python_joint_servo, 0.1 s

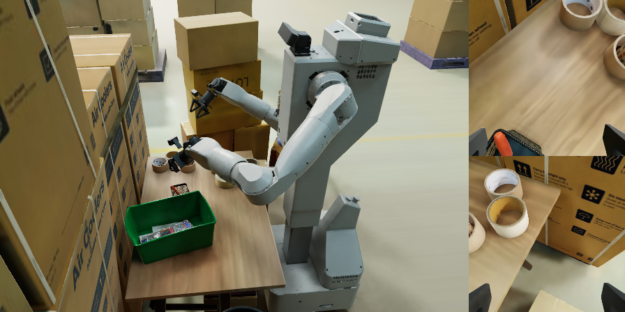R joints 1 -17 -33 105 28 -41 76, 526 -485 221, 70 31 -65, 41 -91 0, 79. L joints 62 40 -85 -100 83 39 -18, 612 -26 200, 42 -49 -76, -72 -69 5, 87. Camera 502 1334 1161, -9 -82 -56, -99 11 0
right.servo_j([0.017, -0.293, -0.578, 1.834, 0.481, -0.721, 1.328])
right.gripper.move(0.079)
left.servo_j([1.083, 0.694, -1.476, -1.738, 1.447, 0.674, -0.315])
left.gripper.move(0.087)

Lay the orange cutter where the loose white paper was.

right.gripper.move(0.080)
left.servo_j([1.138, 0.697, -1.540, -1.729, 1.601, 0.709, -0.441])
left.gripper.move(0.088)
